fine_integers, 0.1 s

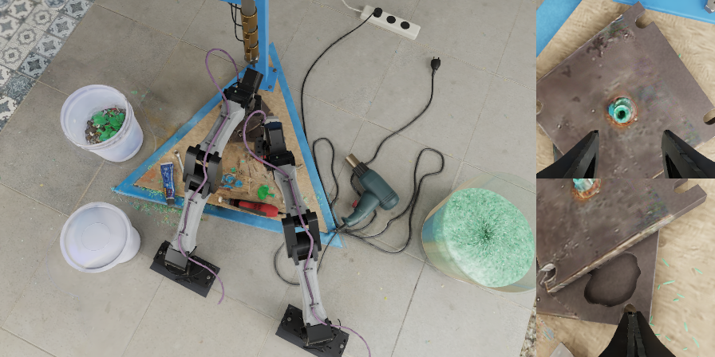R 503 198 31, 41 51 -75, 54 -80 -26, 0. L 572 294 70, 33 16 -93, 42 -91 0, 42. Camera 77 -31 1291, 23 11 -97, 44 -90 0
50257,19813,3075,-25199,-6432,-7756,0,57179,29445,6995,-29394,-6418,-5492,4160

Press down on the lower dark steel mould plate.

50048,19885,1900,-25150,-6511,-7761,0,57556,30094,5056,-29354,-6497,-5630,4076
